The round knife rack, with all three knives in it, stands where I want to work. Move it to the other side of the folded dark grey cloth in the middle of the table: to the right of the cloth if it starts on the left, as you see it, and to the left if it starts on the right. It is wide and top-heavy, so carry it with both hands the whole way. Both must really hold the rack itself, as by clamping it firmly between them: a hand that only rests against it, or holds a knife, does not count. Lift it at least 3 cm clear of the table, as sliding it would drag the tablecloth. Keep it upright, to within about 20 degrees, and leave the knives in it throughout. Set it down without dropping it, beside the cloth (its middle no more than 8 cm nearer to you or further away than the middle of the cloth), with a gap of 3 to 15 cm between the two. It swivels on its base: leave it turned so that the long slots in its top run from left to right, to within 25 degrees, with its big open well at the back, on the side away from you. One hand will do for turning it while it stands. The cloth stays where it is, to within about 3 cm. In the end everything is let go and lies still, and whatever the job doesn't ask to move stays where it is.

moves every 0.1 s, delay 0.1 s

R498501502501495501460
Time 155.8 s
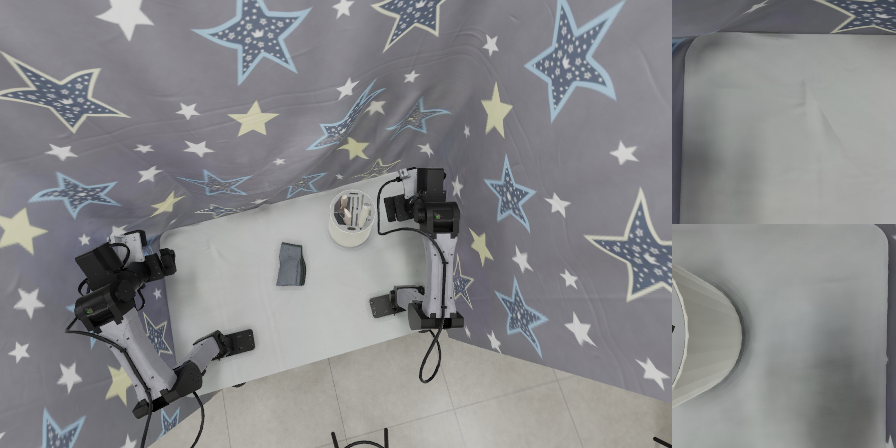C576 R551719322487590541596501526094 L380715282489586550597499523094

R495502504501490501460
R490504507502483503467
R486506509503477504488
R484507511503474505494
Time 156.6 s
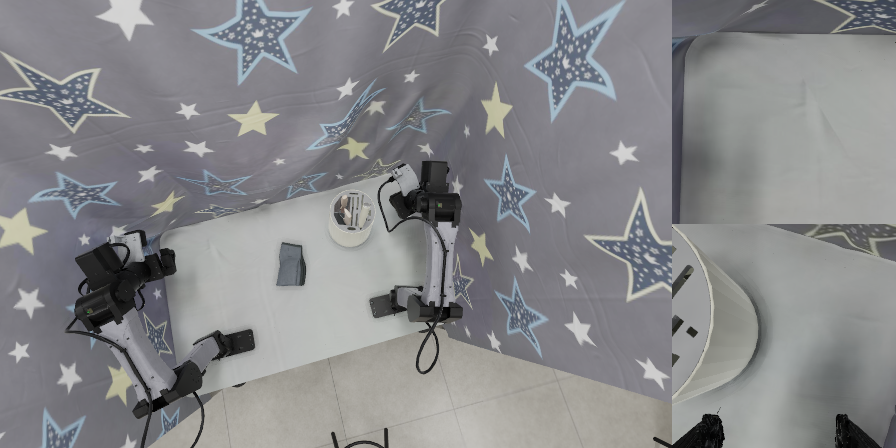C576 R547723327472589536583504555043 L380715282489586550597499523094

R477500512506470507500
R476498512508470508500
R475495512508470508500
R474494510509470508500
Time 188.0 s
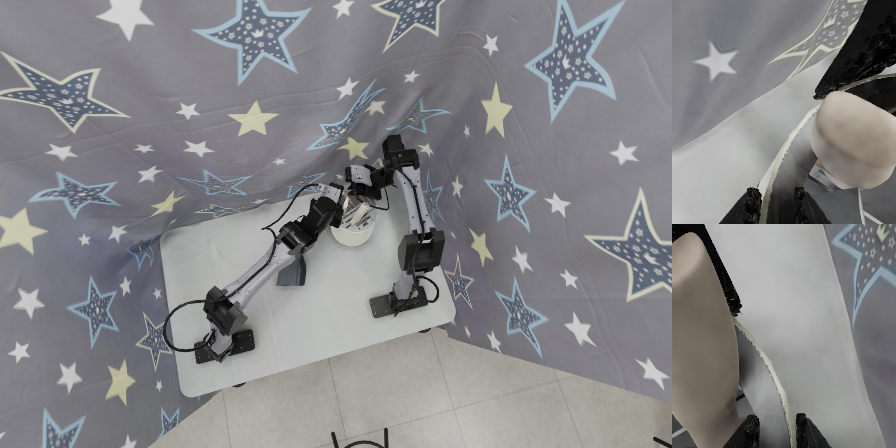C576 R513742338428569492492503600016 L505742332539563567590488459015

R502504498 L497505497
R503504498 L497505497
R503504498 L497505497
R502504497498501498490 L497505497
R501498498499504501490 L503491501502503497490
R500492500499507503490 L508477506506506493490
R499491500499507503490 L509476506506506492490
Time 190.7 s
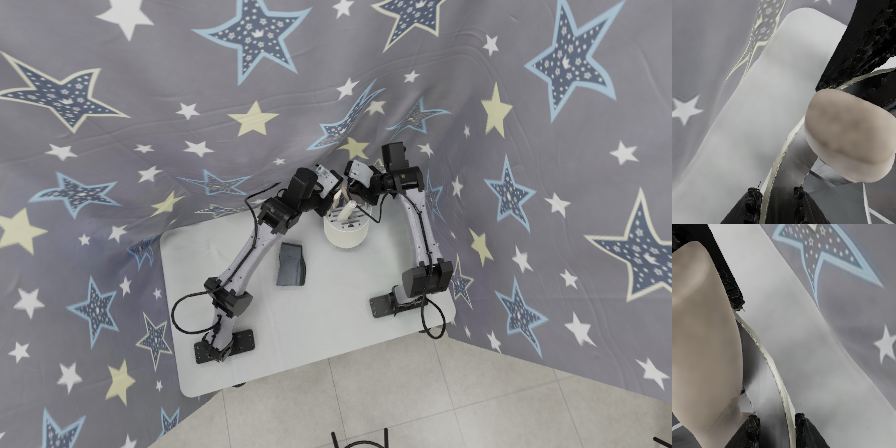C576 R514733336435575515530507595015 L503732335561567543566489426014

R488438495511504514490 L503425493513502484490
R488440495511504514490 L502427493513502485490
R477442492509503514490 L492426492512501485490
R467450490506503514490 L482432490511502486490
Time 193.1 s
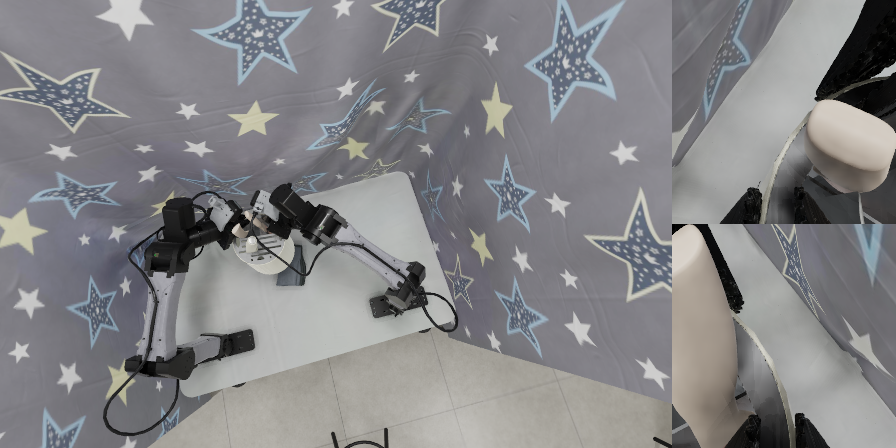C576 R450717309430568521533504594015 L440716308564562546564489424014

R447484494505502509490 L467496486501503492490
R448484493505502508490 L467497486500503492490
R448484493505502508490 L467498486500503491490
R448483492504503508490 L467497486500502491490
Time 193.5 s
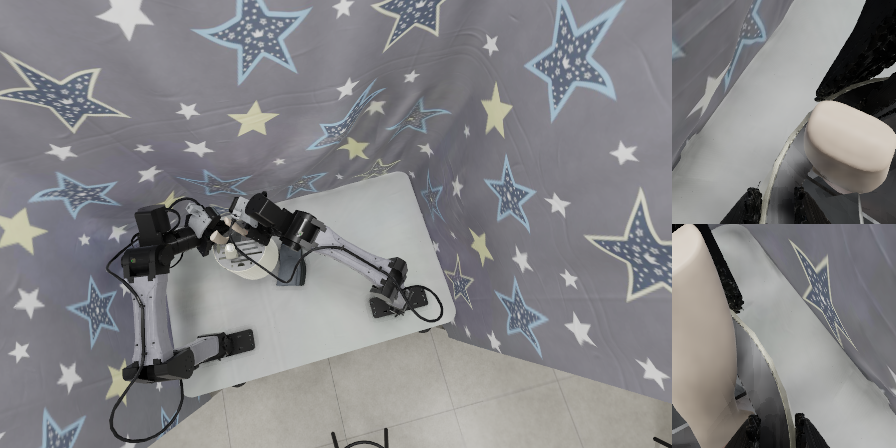C576 R437717305430568521533505594015 L427716304564562546564489424014

R448483494505503510490 L468501487500502490490
R447484494506503512490 L469506488500502490490
R451494496505503511490 L473513493500502490490
R454501498505504511490 L476518496500502490490
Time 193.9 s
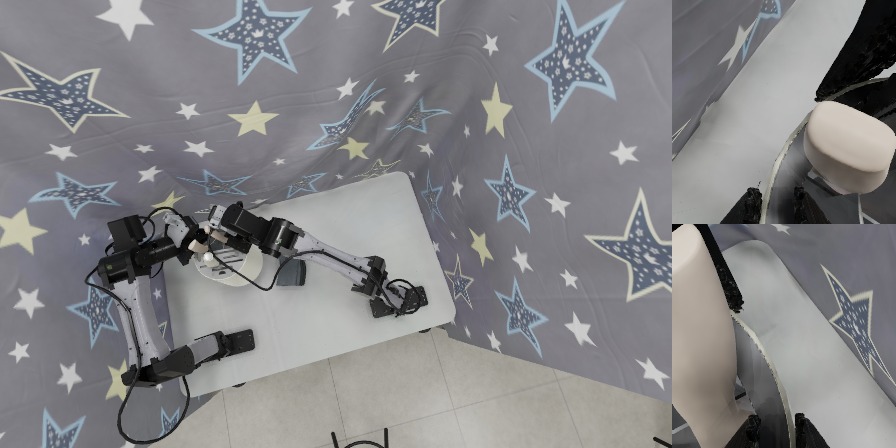C576 R425718300429568520531505595015 L414717298563562547566489425014

R459503501505503511490 L481523501501501490490
R463503502506503512490 L484526504502500490490
R467504504506502512490 L488527506502500490490
R470504506507502513490 L491528508503500491490
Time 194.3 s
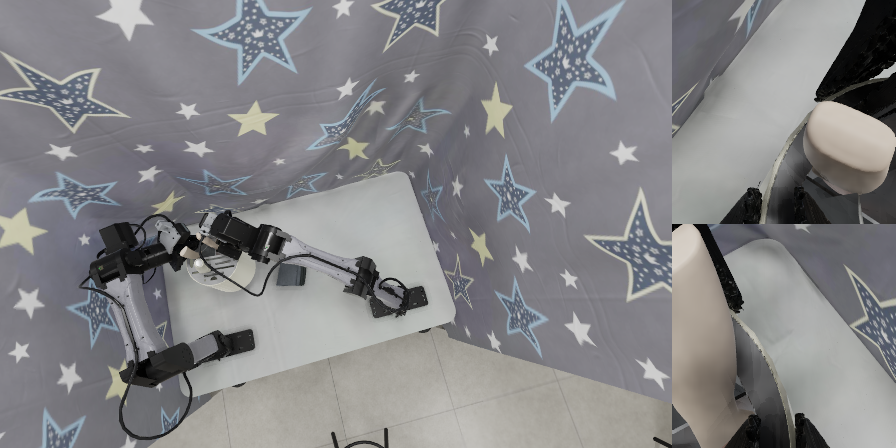C576 R418725297430569519532506595015 L408724295564562545565487425014

R473503508507502514490 L494526510503499492490
R476503509507502513490 L498525510503499492490
R480498508507502513490 L501520510503500491490
R484494508508503512490 L504515510503500491490
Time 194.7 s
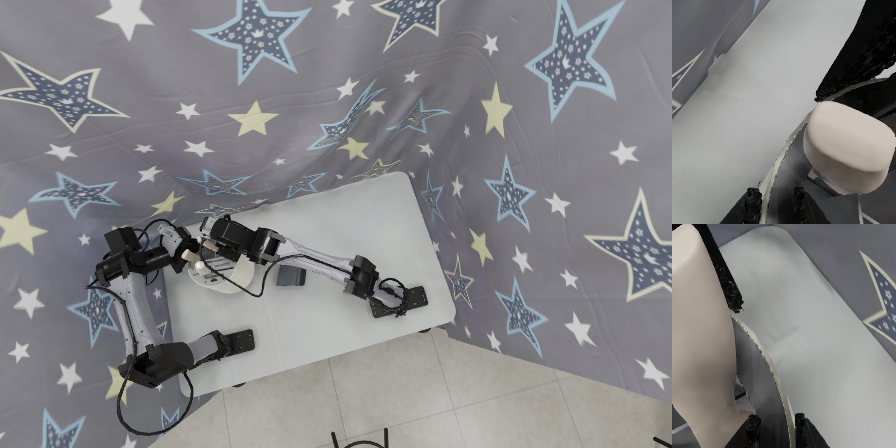C576 R415734296430569518531507595015 L404733295564562546566487426014

R486491507508503512490 L505510509503500491490
R487491506507503511490 L507508508503500491490
R491495504507503507490 L505508506502500492490
R493498503506503504490 L504508504501500494490
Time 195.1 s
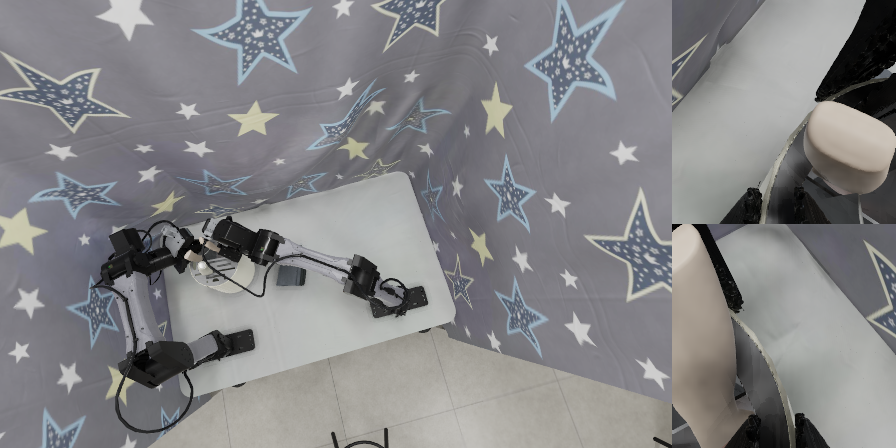C576 R414739297429569518531507595015 L404738295563563546566487426014

R495501502506503502490 L503508503500500495490
R495500502506503502490 L504508503500501495490
R497504502506503501490 L503510502500501496490
R498507502506503500490 L502511502500501497490
R499510502506503499490 L502513501
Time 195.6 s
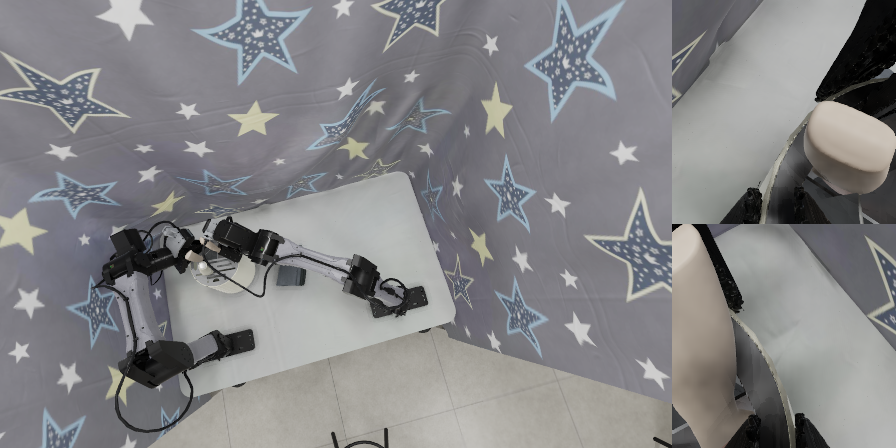C576 R414740297430569518531507595015 L404739295563563545566487426014

R500511502506503498490 L501512501500501499490
R500512503506503497490 L500512501
R501513503506503497490 L499512501500501500490
R502515503506503496490 L498513501
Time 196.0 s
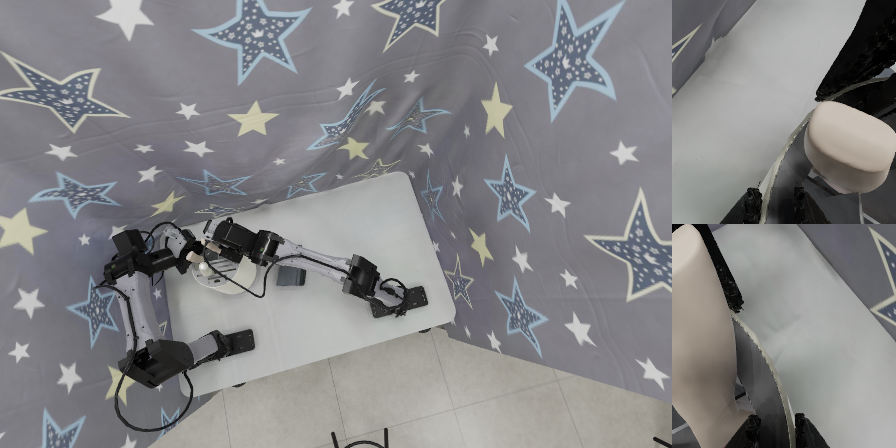C576 R415741296431570517531507595015 L404740295564563545566486426014

R501514503506503496490 L498512501
R501513503506503496490 L498511501
R501513503506503496490 L498511502
R501513504506503496490 L498511502
R501513504506503496490 L498511502
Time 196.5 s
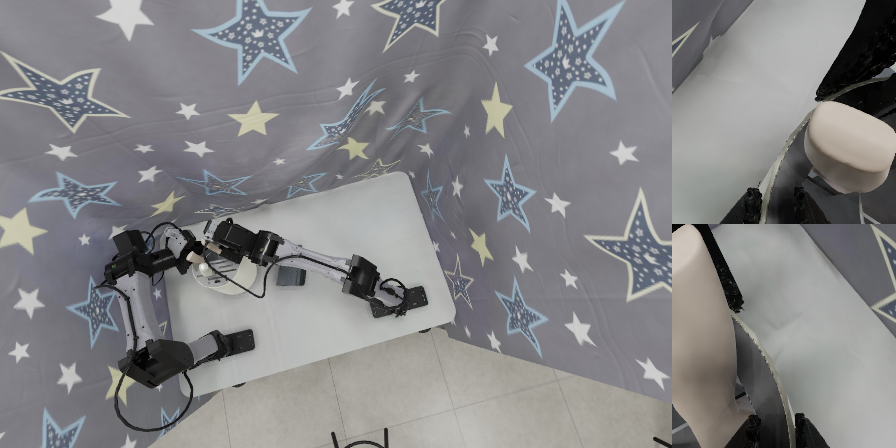C576 R415742296431570517531508595015 L404740294564563544566485426014

R501512504506503497490 L497509502
R499510505506503498490 L496507503
R499508506505503499490 L496505504
R500508506505502499490 L497505504
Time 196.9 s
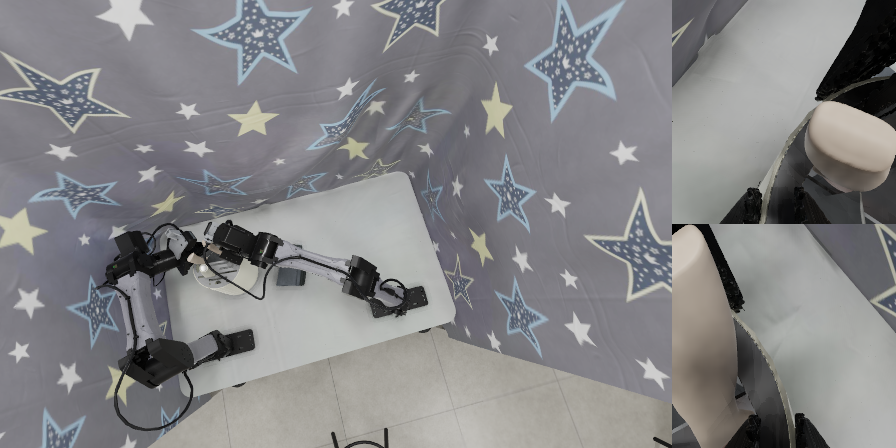C576 R415743295432571518532506595015 L405742294565562544565485425014

R500508506504502498490 L497505504
R500508506503502498490 L497505504
R500508505503501498490 L497505504
R500508504 L497505504
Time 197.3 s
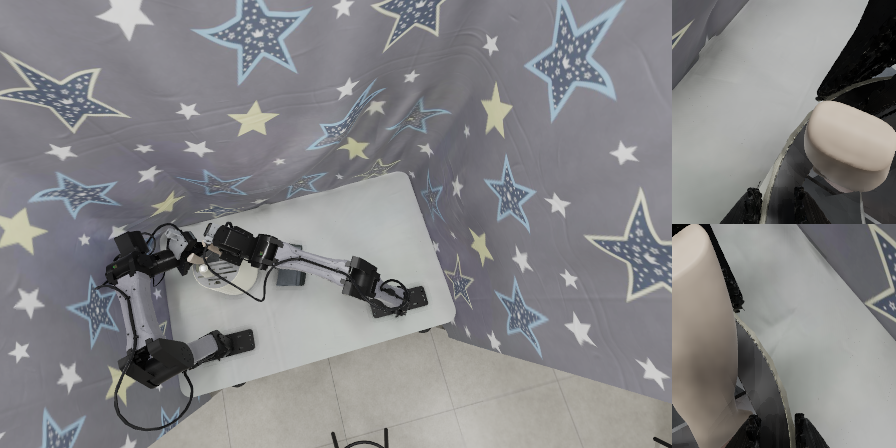C576 R415743295432571521533504594014 L405742294565562544564486425014

R499508503 L497505504
R499508503 L497505504
R500508503 L498505503
R500507502 L498505503
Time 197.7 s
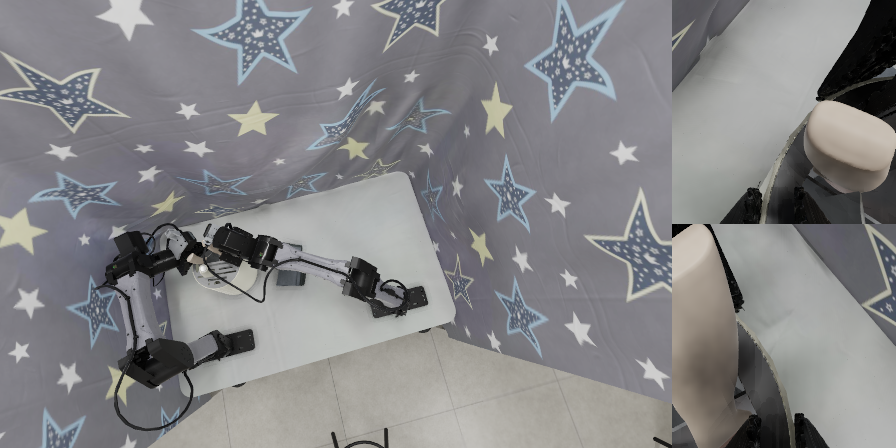C576 R415743295432570522533502594014 L404742294565562544564486425014

R500507502 L498505503
R500507502 L498505503
R500507502 L498505503
R500507502 L498505503
R500506502 L498505503
R500506502 L498505503
R500506502 L499505503
R500506501 L499505503
R500506501 L498505503
R500506501 L498505503
R501506501 L499505503
R501505501 L499505503
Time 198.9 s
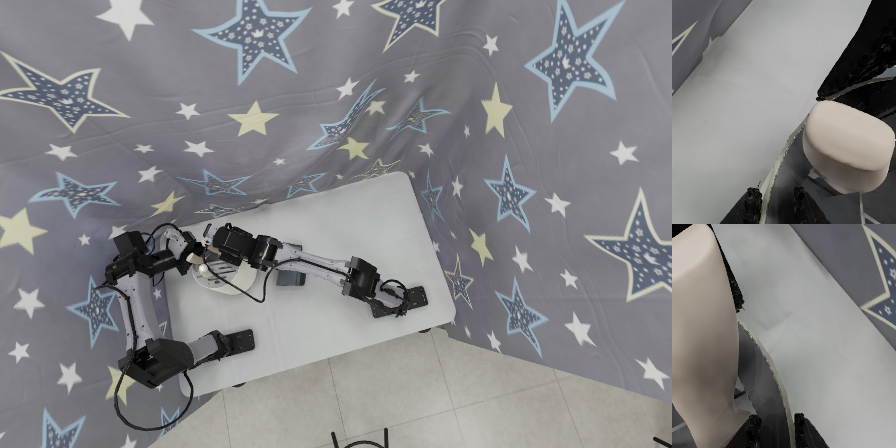C576 R415743295432570523533502594014 L404741294565562545565487425014

R501505500 L499505503
R501505500 L499505502
R501505501 L499506502
R501505500 L499506502
R501503500499500499509 L499502502499500500514
R500501500500500500500 L499499502500500500514
L499499502500500500512
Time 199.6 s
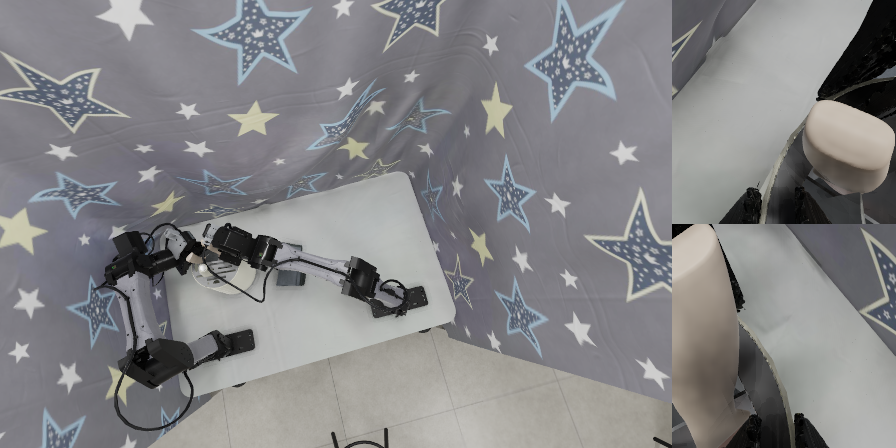C576 R414742296431568524533500594014 L403742294564562545565487425021

R506503496497500497500 L500496502
R509504493495500497500 L502492499
R509504493495500497500 L502490499
R509504493495500496500 L500484497
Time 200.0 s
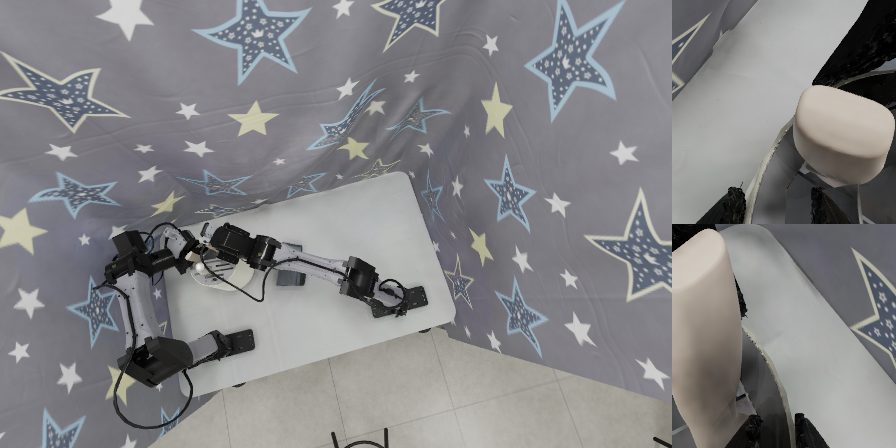C576 R412742297430566526533498594015 L402743295563563546566488426026

R509504493495500496500 L497480495
R509504493495499496500 L492474493501501499500
R509504493495499496500 L490471492503500499500
R508504492495498496500 L487470491504497500500
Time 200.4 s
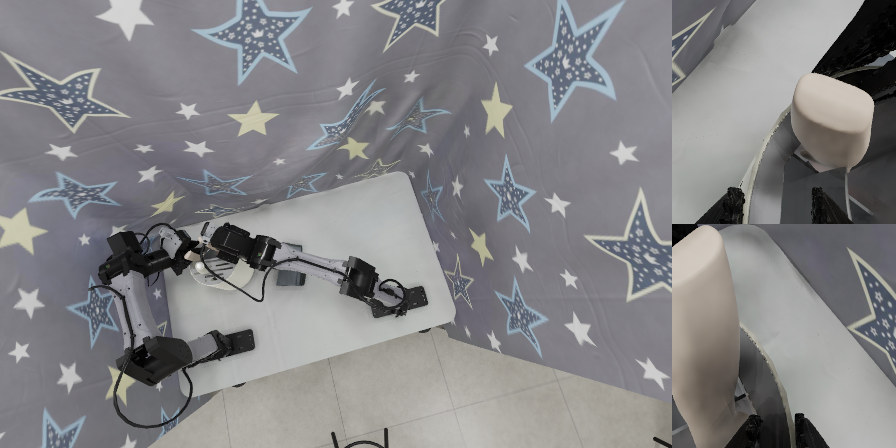C576 R412742298430566527534498594015 L400740294562564545568484428027

R508504492495498497500 L487473490504495500500
R508504492495498496500 L489474491505494500500
R508504492496498496500 L494475494506496501500
R508504492496498496500 L497473496507497502500
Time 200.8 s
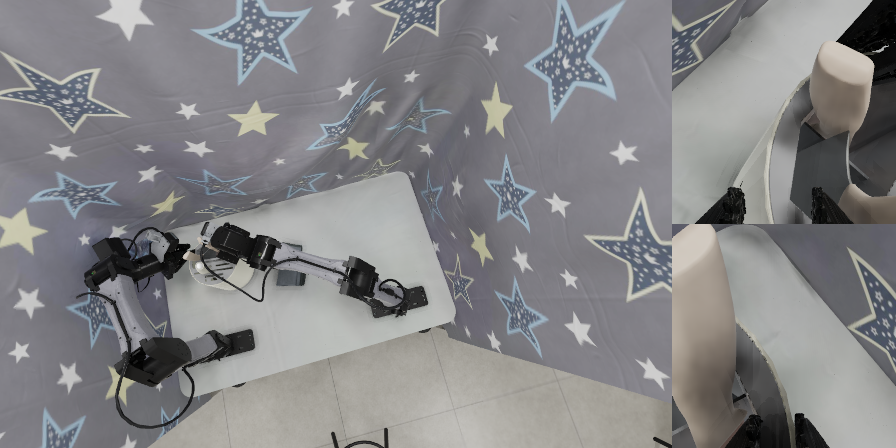C576 R412742298430566527534499594015 L394737291560564548573481434027

R508504493496498496500 L498471496508497503500
R507504493497498497500 L497470496508496503500
R505503494499498497500 L497471496508495503500
R505503495499499497500 L497472496507496503500
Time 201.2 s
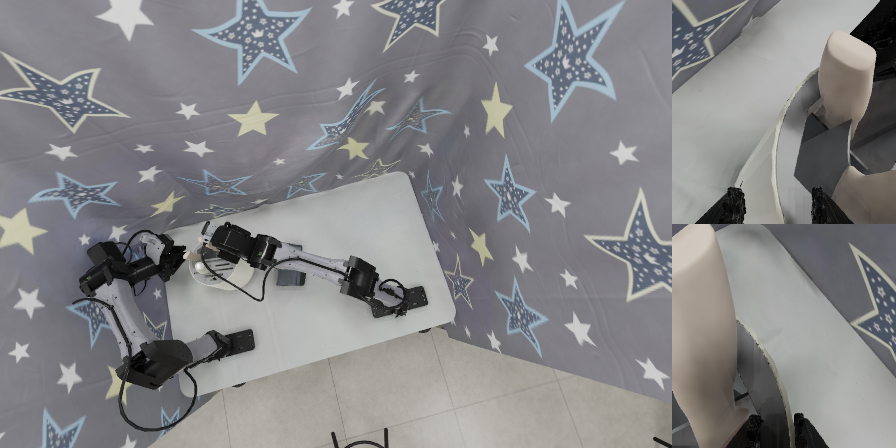C576 R413742298430567526535500594014 L392735289557564551576481438027

R505503495499499497500 L497473497507496503500
R504503495 L498474497507497503500
R502502496 L500476498507498503500
R501502497 L502477499507499504500
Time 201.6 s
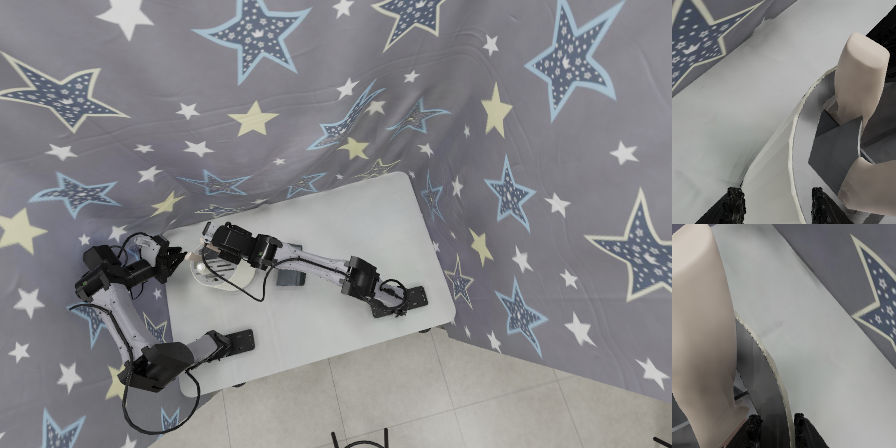C576 R414742297431568525534501594014 L390733288555564554579481442027

R500502498 L503478500507500504500
R499502498 L503479500508501504500
R499502498 L503479501508501504500
R499501499 L503479501508502504500
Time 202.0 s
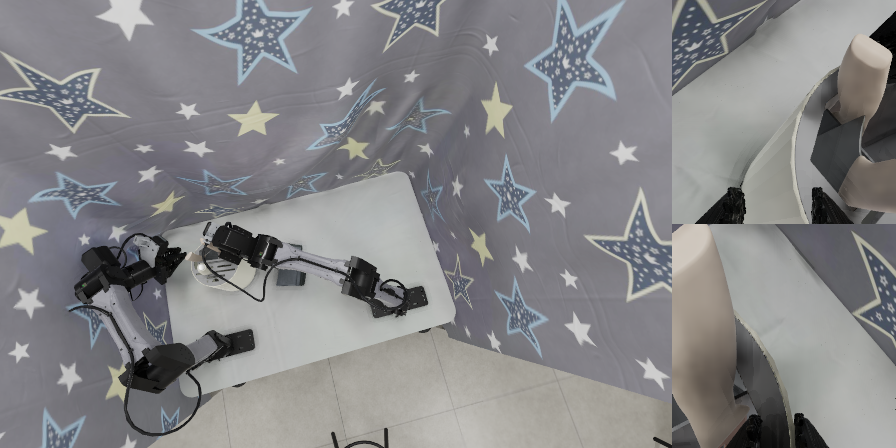C576 R414742297432569524534501594014 L390733288554564554580481444027

L503481501507502503500
L503487501505502501500
L503495500503501499500
L503499501
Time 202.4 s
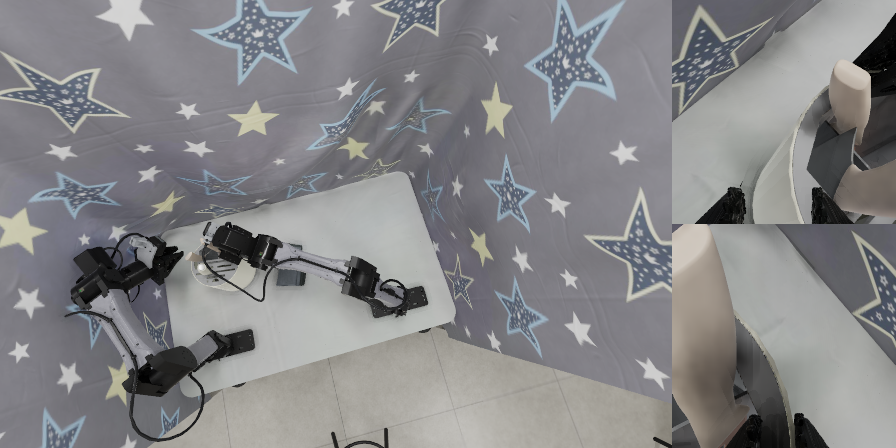C576 R414742297432569524534501594014 L390728288551564558581487443027

L502499501
hold
hold
hold
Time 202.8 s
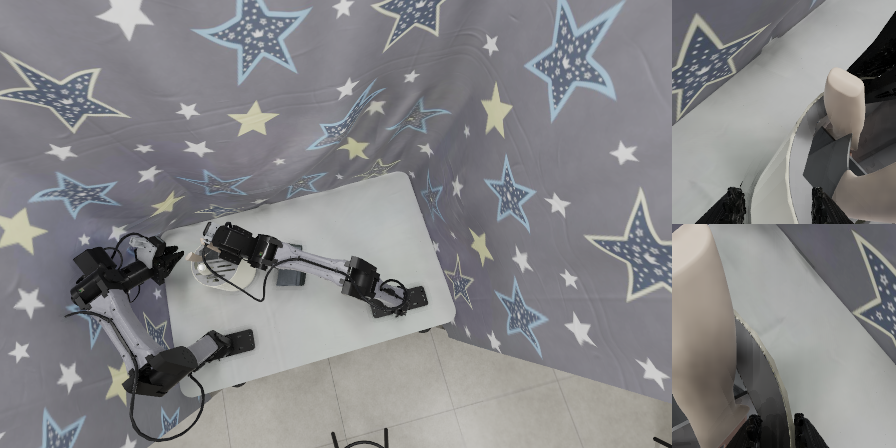C576 R414742297432569524534501594014 L391727288552562558580487442027

L500502500
L500502500
L500502500
L499502500
